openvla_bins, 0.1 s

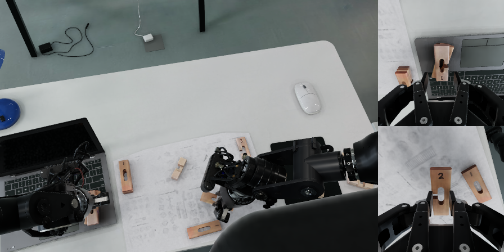R 78 193 910, -24 35 90, -32 85 -42, 28. L -259 199 894, -5 20 98, -98 18 -9, 51. Camera 964, 0 -44 -90

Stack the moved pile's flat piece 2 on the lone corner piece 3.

138 113 136 127 140 153 43 128 128 128 128 128 128 150
